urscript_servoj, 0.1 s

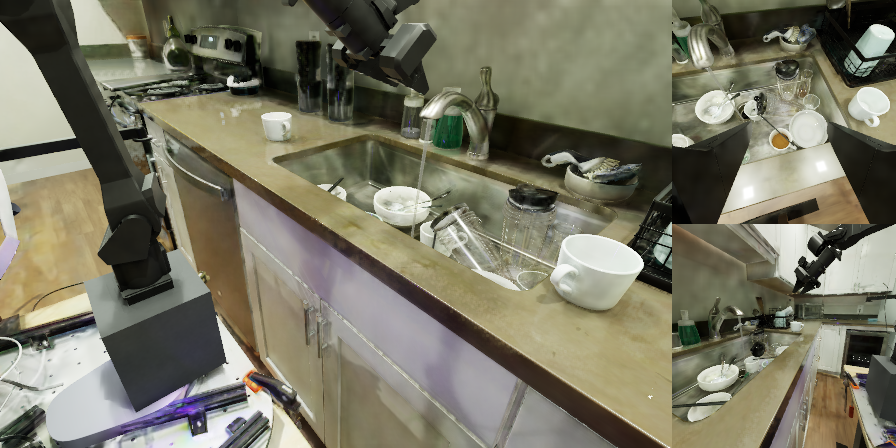R joints -19 82 78 -39 -3 -4, 390 -128 255, 71 -20 -67, -25 -97 2, 69. Camera -41 -500 345, 54 67 -50, 78 -63 0
servoj([-0.3373, 1.4344, 1.3681, -0.6742, -0.0509, -0.0700])
rq_move(51)

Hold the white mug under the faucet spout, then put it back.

servoj([-0.4390, 1.5897, 1.4534, -0.6305, -0.0248, -0.0768])
rq_move(77)
